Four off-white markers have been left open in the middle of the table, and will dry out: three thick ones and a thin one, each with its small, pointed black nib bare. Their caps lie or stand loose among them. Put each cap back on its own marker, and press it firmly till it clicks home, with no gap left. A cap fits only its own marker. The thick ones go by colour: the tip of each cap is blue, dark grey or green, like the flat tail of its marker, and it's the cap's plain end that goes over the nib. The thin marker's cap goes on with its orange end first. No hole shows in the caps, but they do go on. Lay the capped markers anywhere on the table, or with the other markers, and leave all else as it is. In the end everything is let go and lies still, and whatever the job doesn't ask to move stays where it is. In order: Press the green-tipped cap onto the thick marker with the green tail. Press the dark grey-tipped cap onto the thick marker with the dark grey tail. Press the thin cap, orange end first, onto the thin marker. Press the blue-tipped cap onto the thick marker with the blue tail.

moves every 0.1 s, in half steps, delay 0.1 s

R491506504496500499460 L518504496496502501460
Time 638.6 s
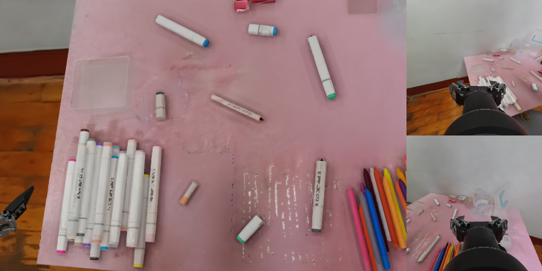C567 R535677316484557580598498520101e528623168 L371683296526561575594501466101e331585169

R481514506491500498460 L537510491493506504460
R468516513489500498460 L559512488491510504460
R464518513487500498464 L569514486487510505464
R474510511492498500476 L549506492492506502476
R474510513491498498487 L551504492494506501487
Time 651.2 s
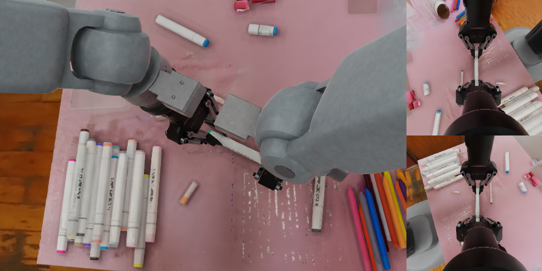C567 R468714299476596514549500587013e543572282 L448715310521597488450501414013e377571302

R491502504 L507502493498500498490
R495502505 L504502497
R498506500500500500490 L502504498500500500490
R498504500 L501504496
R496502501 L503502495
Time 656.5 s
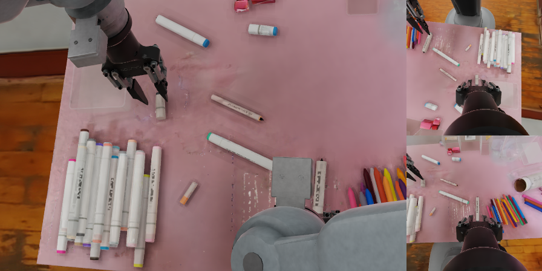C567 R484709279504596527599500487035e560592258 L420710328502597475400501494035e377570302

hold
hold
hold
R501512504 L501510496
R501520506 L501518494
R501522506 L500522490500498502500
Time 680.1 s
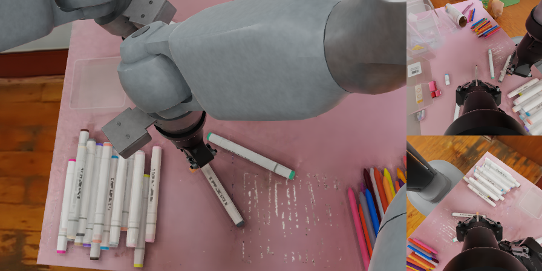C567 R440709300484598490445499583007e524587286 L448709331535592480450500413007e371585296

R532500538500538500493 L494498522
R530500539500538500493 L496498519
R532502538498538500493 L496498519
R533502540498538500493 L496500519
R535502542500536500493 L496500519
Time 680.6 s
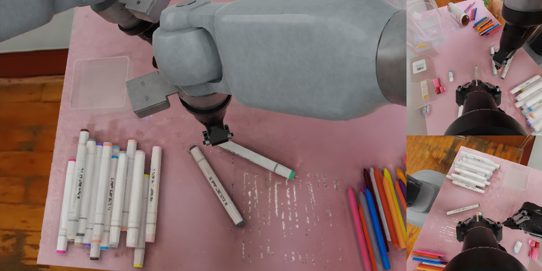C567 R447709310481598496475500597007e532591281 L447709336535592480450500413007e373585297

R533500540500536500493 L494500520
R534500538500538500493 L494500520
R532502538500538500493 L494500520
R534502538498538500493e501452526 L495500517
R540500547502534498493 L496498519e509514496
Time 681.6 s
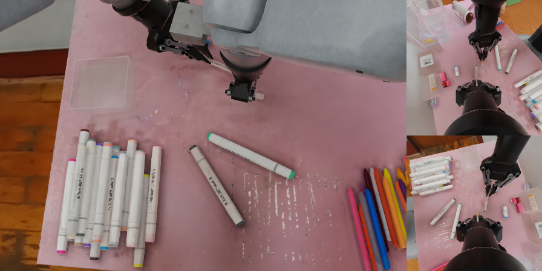C567 R460710328482598506532500595007e536584283 L444709344535592480451500413007e377588297

R518500519502514500493 L498500509
R515498515500512500493e496480511 L499500506
R515500511500512498493e491476514 L501498504
R514498518502508498493 L499498504
R509498514500508500493 L499500504
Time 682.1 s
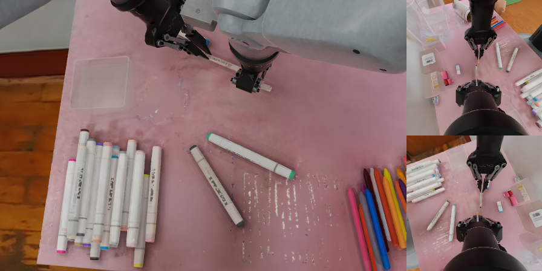C567 R464710331483598508544500590007e535581284 L443709346535592481451500413007e379588297

R511498514500510500493 L501500504
R511498512500510500493e489474515
R507500505e489472515
R510498508
R503498504
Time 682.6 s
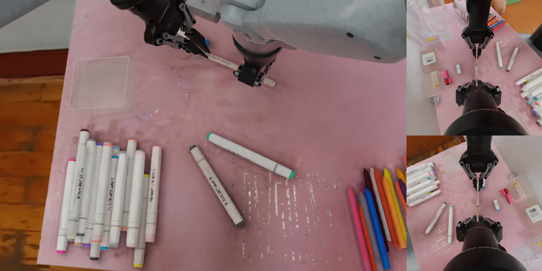C567 R465710334483598509550500587007e533578286 L443709346535592481451500413007e379589297

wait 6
R498500500 L502500500
R495500503500500498493 L504500497
R491500506e471480518 L507500494
R487500507e468474523 L511500494
R490498512 L516498491
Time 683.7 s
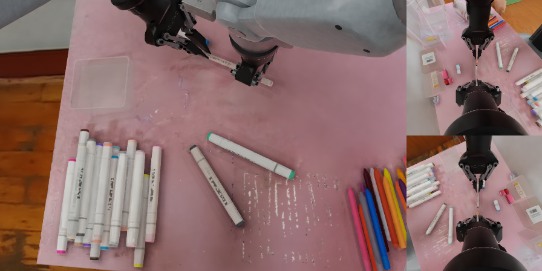C567 R464710334484598509550501587007e531576288 L443709346534592481451500413007e379589297

R489498508 L522498489
R489502508500498502493 L521502492500502498493
R485502507e476484513 L522504489
R481504508e472482514 L526506487499504494493
R480502510505498503493 L530506486499504494493
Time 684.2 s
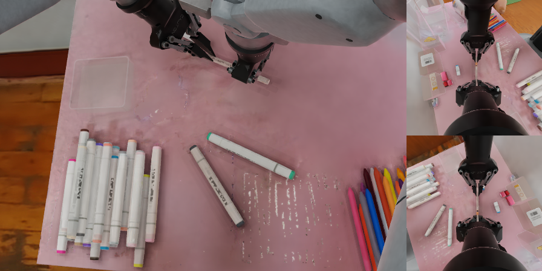C567 R463711335484598508549501587007e527574290 L445711345534592481451500413008e380589297

R480502510505500505493 L528506486497502495493
R479504508 L526506487
R479504506e481496508 L526508487
R479502508e479492508 L526506487
R482502510 L526506489499504496493
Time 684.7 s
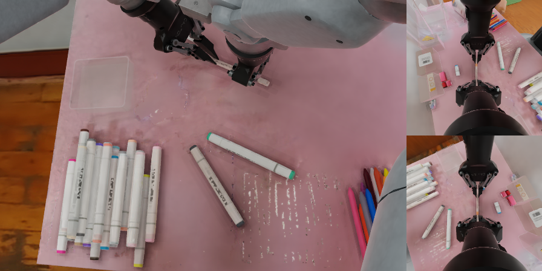C567 R462714335484598509550500587008e524573291 L446713345535592480451500413007e382591296

R480502510 L526506489499504494493
R483504506 L520506488e507516493
R484502503 L516504489500502498493e503514493
R489502504500498502493 L513502493
R491500504 L513502493
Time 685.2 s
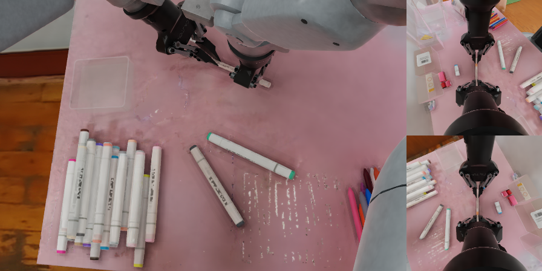C567 R463715335484598509549500587008e522574291 L446715345535592480450500413007e384594295

R493502504 L509504494500500498493
R496506503 L505504497
R494504501e491496504 L505502497
R496502501e491494504 L507500494
R496500501 L507500494
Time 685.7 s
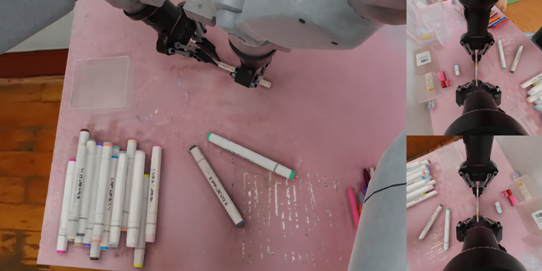C567 R462716335483598509549500587008e521574292 L446716345535592481451501413007e384594295

R496500501 L507500494
R496500501 L507500494
R496500501 L507500494
R496500501 L507500494
R496500501 L507500496
R496500501 L507500496
R496500501 L505500497
R496500501 L505500497
R496500501 L505500497
R496500501 L505500497
R496500501 L505500497
R496500501 L505500497
R496500501 L505500497
R496496501500500500529 L505496497500500500529
R496492501500500500529 L505492497500500500529
R497474507500498502523 L497474505500500502523
R504460511503498504507 L478460523503498505507
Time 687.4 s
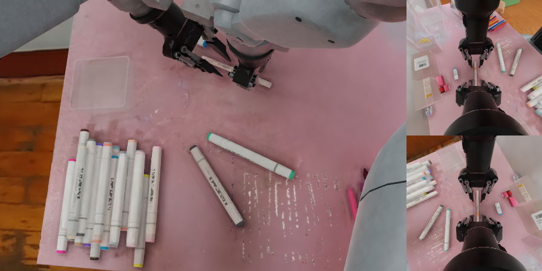C567 R461715336483598509548500588032e521573292 L449715342536591479449500414031e384594295

R513468532507492513500 L465466540508500511500
R515484546510484520500 L458484543509504514500
R529498553510484520500 L450496547511504516500
R529502553510486518500 L451498551511502516500
R523506532506494511500e522526485 L460498537509500513500
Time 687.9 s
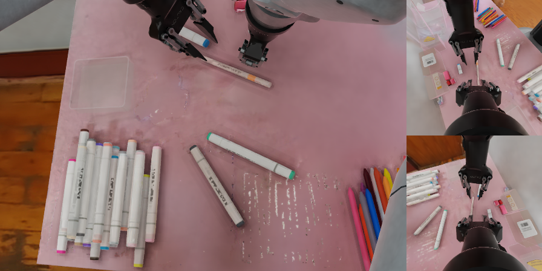C567 R462709345466593513537500593036e526570291 L443709349528594483447501415035e382589298

R522506526504494509500e520528486 L466498533508500511500
R511502524503492514500 L464500534508500511500
R519502531504494511500 L464498536508500511500
R517504525504496507500 L468498533506500509500
R516506517501496506500 L471498530506500509500e502504498
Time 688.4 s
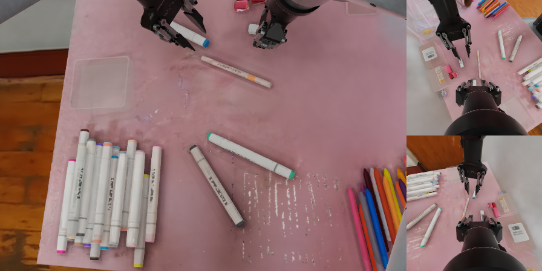C567 R465709352455588514530500595036e528576289 L439710354522597487445501417035e384588298

R509504514501496506500 L471498526506500509500e498504498
R509502514501496506500 L477498519505498505500
R507502513501496506500e502524491 L474498522505498505500
R509504513501496504500e502526489 L474498522506498507500
R509504513501498506500 L472498524506498507500
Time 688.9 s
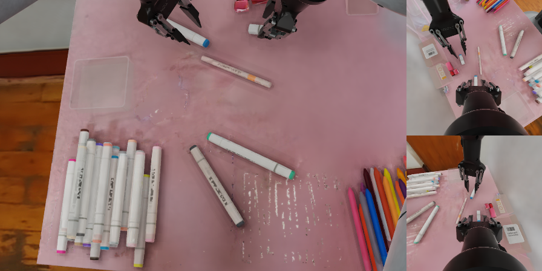C567 R466709356450586513525500597036e527580288 L436710357518598490444501417035e385588298

R510502510 L478496521503498505500
R504502501 L481496518
L480496514
L480498514
L480498514
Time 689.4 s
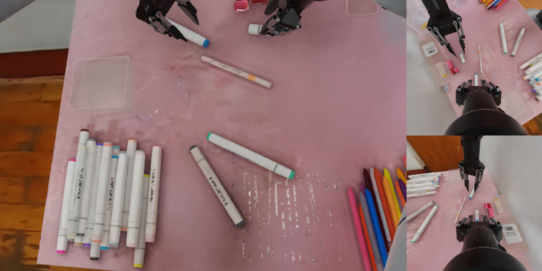C567 R467710357448584514525500597036e527583287 L435710358517598490444501417035e386588298

L482498512
L487498509
L491498506
L495500503
L496500503
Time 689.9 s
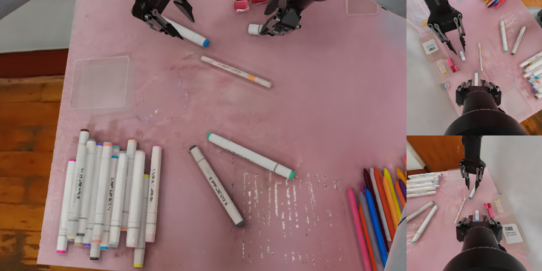C567 R467710357448584513525500597036e527583287 L433709360515598491444501417035e386588298

hold
hold
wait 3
R496510501500500500494 L502510500
R491518504502500500494 L504518497
R484520503 L503522495502500500500
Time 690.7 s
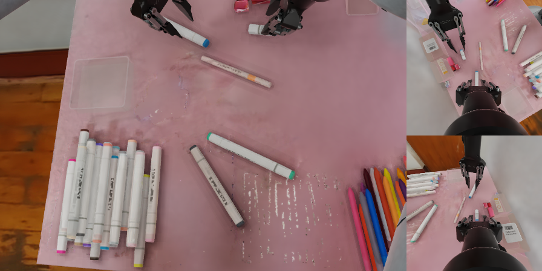C567 R467711357448585514525500597033e527584287 L433710360515599492445501417035e386588298

R486514503 L501520496
R493508504 L502512498
R493506504 L502510498
R490508502 L504512497
R488510502e493520493 L503516495
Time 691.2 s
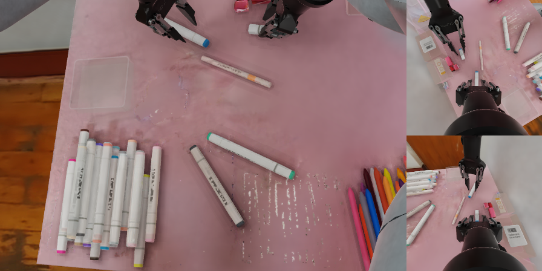C567 R465714358449585514525499597030e524587286 L433713360515599493445502417035e388590298

R488510502e493522493 L503516495
R491506504 L502510500
R494502501 L502504500
R496500503
R496500501
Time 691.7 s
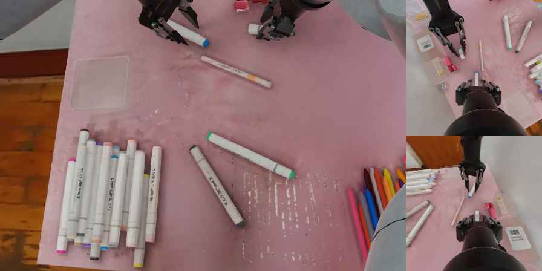C567 R464716358448584514525499597030e522590285 L434716360515599493445502417035e390592297

R496500501
R496498501
R496498501
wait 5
R500500500500500500470 L500502500500498500464
R500500500500500500470 L500500500500498500464
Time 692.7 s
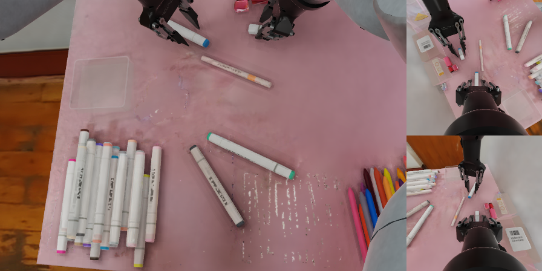C567 R464716358448584514525499597025e522590285 L434716359515599493445502417029e390592297

R498500500500500500481 L500500500500500500476
R500500500500500500487 L500498500500500500487
R500500500500500500487 L500498502500500500487
R502500500500502500487 L498500502500500500487
R500480500 L498480502500496500490
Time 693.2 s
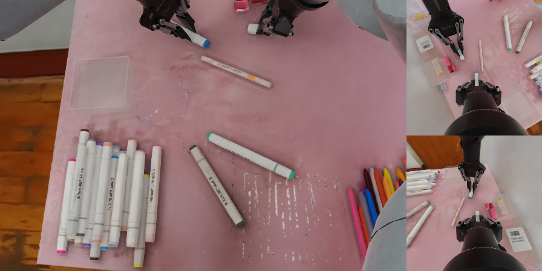C567 R463716358448584514525499597013e523590285 L434716359515599493445502417014e389592297

R498462498500506500490 L500462500500492500490
R489462496500514500490 L503462504500478500490
R474474485500520502490 L504476501500466498490
R469488476498522502490 L504490499500464498490
R471496477498522502490 L501494504500464500490
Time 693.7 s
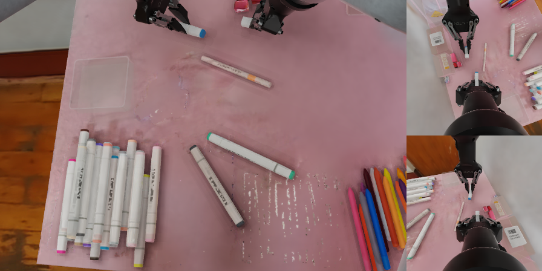C567 R461710357451584521537498593013e530584285 L433710360516599496463502407014e382588298

R471500479498522500490e525514483 L504498501500462498490
R473500479498522500490e525520481 L502502500500462498490
R471502477498524502490 L498502500498462500490
R473502477498524502490 L502500502498462498490
R473502477498522500490 L501500504500462498490e483522485
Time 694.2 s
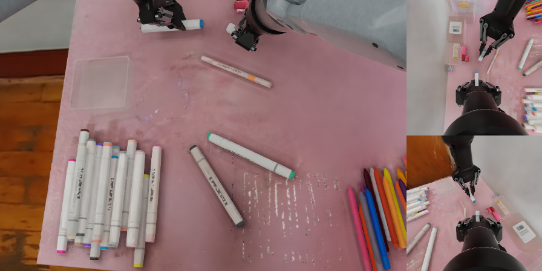C567 R455709354456584531556498583013e535586282 L433709362516599501497502400014e376590296

R475502478498522500490 L496502503500462500490e482524483
R473502479500522502490 L502500502500462498490
R475504477500522500490 L504498501500464498490
R477504476498522500490 L498500502500462500490
R473502479498522502490 L500500502500462498490
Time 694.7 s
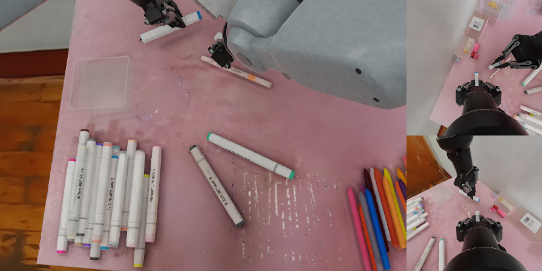C567 R450709351464584540572498569013e536591279 L432709363516598507533501406014e373593293

R471502477498524502490 L487500507501462504490
R469504476498522500490 L484504503499462504490e525436532
R469502478498522500490 L488504502499464504490
R471502479498522500490 L489502506501464504490
R471502479498522502490 L494502501498464502490
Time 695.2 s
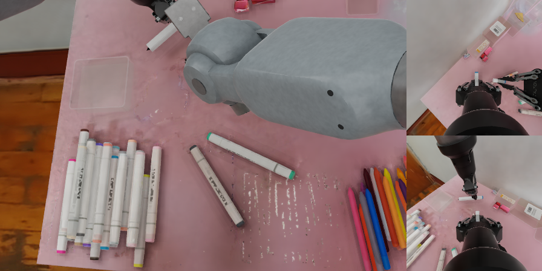C567 R444709347473584547586498552013e533598276 L431709365513598512564501424014e377580300

R471502479498522502490 L496500503498464500490
R473502479500522500490e476542480 L495498507500464500490
R471502479500524500490e471544477 L495500505500462502490
R469504478498524502490 L500502500500462500490
R471502479498522502490 L502502502500464498490
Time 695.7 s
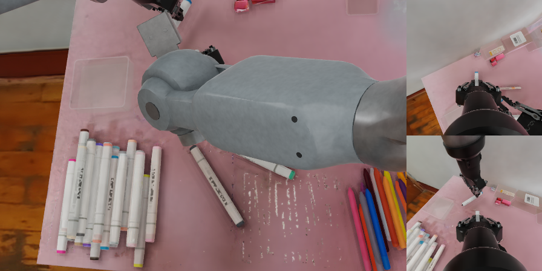C567 R438709344484584552595499532013e526607273 L430709366507599515587501451014e378579300

R476502482498522500490 L500500502500462498490e508502500
R478504482498522500490 L497500507500462500490e511498504
R483502487500514500490 L497500507500480502490
R489504488500512500490 L499500504502482500490
R492504491500514500490 L496502503500478500490
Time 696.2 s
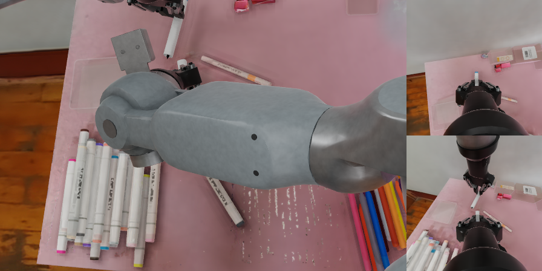C567 R433709341492584554599499515013e518613270 L430709367503599516597501477014e379580300

R485504487498512500490e476524484 L500502500500480500490
R490504490498510500490e481520486 L501500504500484500490e509496502
R492504489498510500490 L500500502500486498490e509494504
R488500492500510500490 L501498504500484500490
R482500489500510500490 L501500504500482500490
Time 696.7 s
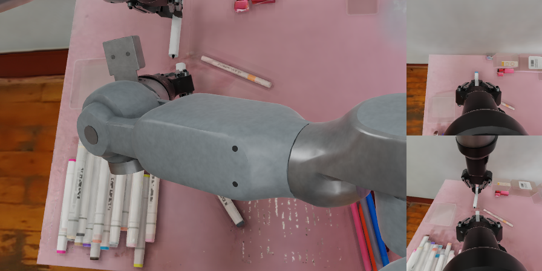C567 R432709339498584554600499504013e514616268 L428709367500599516600501494014e380581300

R485504489498506500490 L507500503502488498490
R485502489 L509498502
R487502488 L513496504
R485502489 L513496504
R485502489 L511496504
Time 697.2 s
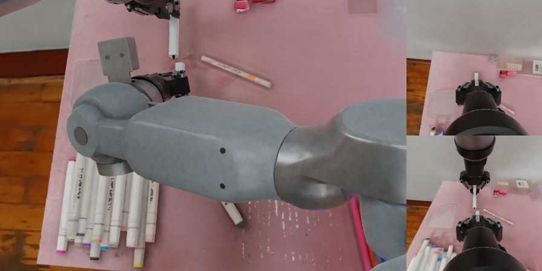C567 R432709339502584554600498500013e511617268 L427710367499599517600501501014e380582300

R485502489 L511496502
R485500489 L509496502
R486500491 L507496503
R486500491 L507496503
R486500491 L507496503
R486500491 L507496503
R486500491 L507496503
R486500491 L507496505
R486500491 L507496505
R486500491 L507496503
R486500491 L507496503
R486500491 L505496505
R482500489 L509496506
R475500489498500502490 L514496507502498500490
R475500489 L516496507
R479500488 L513496505
